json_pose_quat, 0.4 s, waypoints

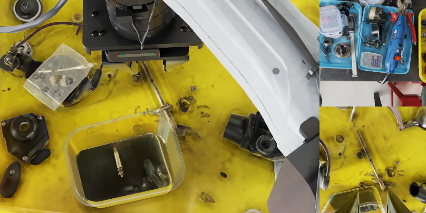R 360 -15 78, -6 -6 -100, 7 -100 5, 29. L 276 351 304, 46 -2 -89, -2 -100 1, 98. Camera 55 -42 764, 35 2 -94, 4 -100 -1
{"right": {"position": [0.360, -0.015, 0.078], "rotation": [0.028, 0.998, 0.035, -0.032], "gripper": 0.029}, "left": {"position": [0.276, 0.351, 0.304], "rotation": [0.006, 0.972, -0.008, 0.235], "gripper": 0.098}}

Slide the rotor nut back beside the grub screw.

{"right": {"position": [0.356, -0.011, 0.105], "rotation": [0.005, 0.999, 0.035, -0.010], "gripper": 0.030}}
